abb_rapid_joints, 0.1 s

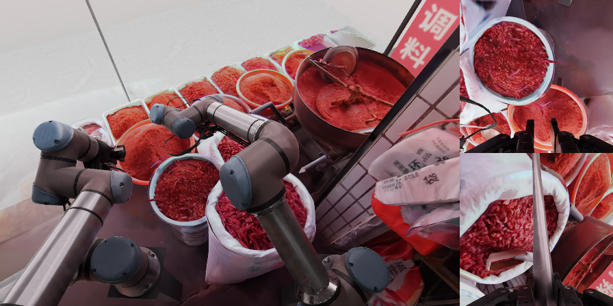R joints 131 -35 59 -93 -139 166, 600 98 392, 32 -72 -61, 79 -15 60, 25. L joints 86 -125 143 -130 -94 -23, 329 435 526, 38 -9 -92, -29 94 -21, 22. Camera -133 48 1297, 55 0 -84, 3 -100 3
T_ROB_R: MoveAbsJ [131.4,-35.0,58.7,-93.5,-139.3,166.3], vmax, fine, tool0;
T_ROB_R: g_MoveTo 24.7;
T_ROB_L: MoveAbsJ [86.3,-125.2,142.9,-129.6,-93.6,-22.9], vmax, fine, tool0;
T_ROB_L: g_MoveTo 21.5;

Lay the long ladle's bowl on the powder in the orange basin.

T_ROB_R: MoveAbsJ [135.0,-25.4,53.3,-95.6,-139.8,168.2], vmax, fine, tool0;
T_ROB_R: g_MoveTo 0.0;
T_ROB_L: g_MoveTo 21.0;
